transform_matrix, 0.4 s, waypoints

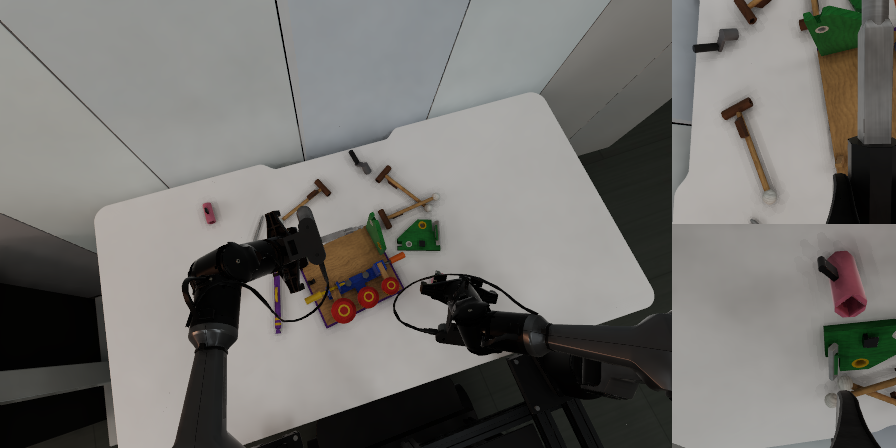R 234 -152 144, 48 -23 -85, 45 89 1, 44. L 379 116 244, 21 -52 -83, -97 0 -24, 22. Camera 197 119 916, 29 -10 -95, -33 -94 0
right matrix: -0.758 0.447 0.475 0.234 0.383 0.894 -0.230 -0.152 -0.528 0.008 -0.849 0.144; gripper: 0.044
left matrix: -0.121 -0.971 0.205 0.379 -0.856 -0.002 -0.517 0.116 0.502 -0.238 -0.831 0.244; gripper: 0.022

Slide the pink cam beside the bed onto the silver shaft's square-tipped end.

right matrix: -0.791 0.417 0.448 0.223 0.356 0.909 -0.218 -0.155 -0.498 -0.013 -0.867 0.095
left matrix: -0.120 -0.972 0.204 0.379 -0.856 -0.003 -0.517 0.116 0.503 -0.237 -0.831 0.244; gripper: 0.000
